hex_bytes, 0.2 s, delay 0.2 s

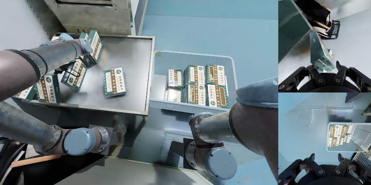R 725 433 203, 9 87 49, -99 1 16, 88. L -658 622 372, -75 52 -40, -46 -85 -25, 77. Camera 766, -5 94 35, 100 6 0

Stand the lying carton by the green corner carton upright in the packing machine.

8008008008008008000008C688D8038D185B587538
